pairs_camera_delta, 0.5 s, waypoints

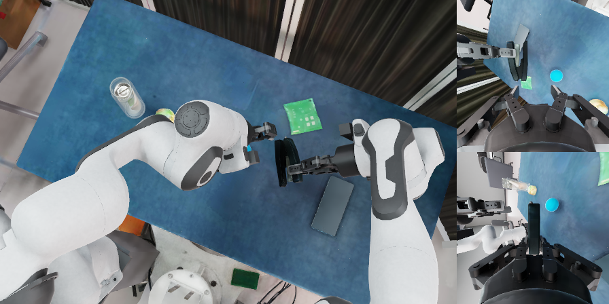R 170 44 1268, -84 19 50, 53 14 84, 24. L 63 -29 1246, 40 9 91, -90 25 36, 72. Camera 1473, -1 -19 -98

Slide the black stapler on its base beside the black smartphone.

R: position x=+71 y=+49 z=+18 rotation rx=-7.0 ry=+18.0 rz=+0.7 grip=-24 | L: position x=+30 y=-23 z=+43 rotation rx=-2.0 ry=-7.9 rz=-6.5 grip=-1
